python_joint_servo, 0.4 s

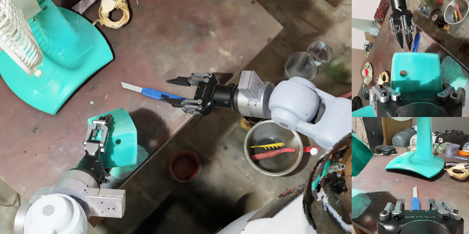R joints -72 62 13 113 17 -25 -11, 469 -71 57, 73 52 -43, 58 -81 0, 42. L joints -20 -16 75 -124 9 6 22, 429 98 145, 46 -58 -67, -53 43 -73, 91. Camera 76 201 1218, 27 -20 -94, -60 -80 0
right.servo_j([-1.260, 1.076, 0.230, 1.973, 0.292, -0.437, -0.200])
right.gripper.move(0.042)
left.servo_j([-0.354, -0.279, 1.307, -2.168, 0.154, 0.103, 0.384])
left.gripper.move(0.091)

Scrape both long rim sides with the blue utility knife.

right.servo_j([-1.255, 1.078, 0.222, 1.963, 0.299, -0.440, -0.188])
left.servo_j([-0.354, -0.278, 1.304, -2.168, 0.154, 0.102, 0.385])
left.gripper.move(0.050)
